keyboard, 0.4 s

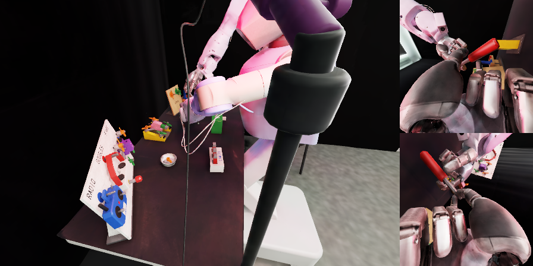R -68 388 1043, -16 63 -76, 47 -62 -63, 6, tips -45 -82 194, -44 -95 194, -28 -75 101, -8 -76 93, 11 -84 84. L -36 430 1020, 53 -6 84, -61 67 43, 34, tips -49 74 196, -47 116 195, -28 79 96, -7 80 91, 13 87 82. Camera 597, 0 55 83, 100 0 0

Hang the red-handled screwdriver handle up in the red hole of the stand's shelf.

R> x6 L> d1 w1 x10 thumb 2 5 -2 index 1 -4 -1
